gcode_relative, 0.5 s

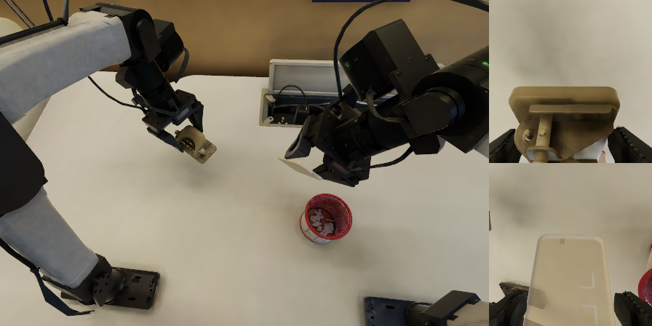R 237 -68 186, 3 51 -86, -28 -82 -50, 54. L 316 180 115, -20 -28 -94, 83 -55 -2, 51. Camera 50 2 566, 42 9 -90, 10 -99 -5

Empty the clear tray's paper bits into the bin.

T1 G91 G1 X14.3 Y26.6 Z-18.0 A-1.2 B-14.4 C12.5 S13.8
T2 G91 G1 X0.0 Y0.0 Z0.0 A0.0 B0.0 C0.0 S10.3
